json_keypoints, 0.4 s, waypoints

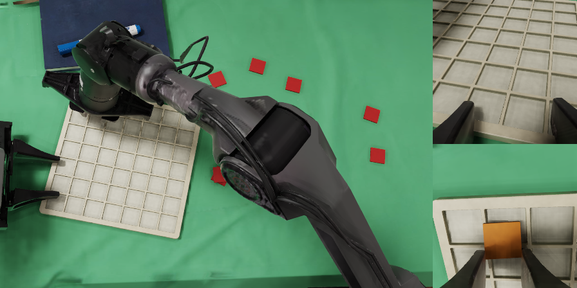R 333 79 24, 2 14 -99, -27 -95 -14, 23. L 226 146 16, 3 -93 -36, -100 -3 1, 50. Camera 2 -6 865, 31 -12 -94, -4 -99 11
{"right": {"points": [329.6, 61.9, 143.2, 338.5, 99.6, 27.6, 326.7, 58.3, 21.4]}, "left": {"points": [222.8, 258.1, 58.7, 191.5, 144.9, 16.3, 261.0, 147.3, 15.5]}}

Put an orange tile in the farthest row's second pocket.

{"right": {"points": [336.4, 54.7, 141.6, 345.2, 83.0, 24.2, 336.4, 51.9, 20.6]}, "left": {"points": [224.0, 265.6, 44.4, 192.3, 157.7, -10.2, 262.6, 160.6, -11.4]}}
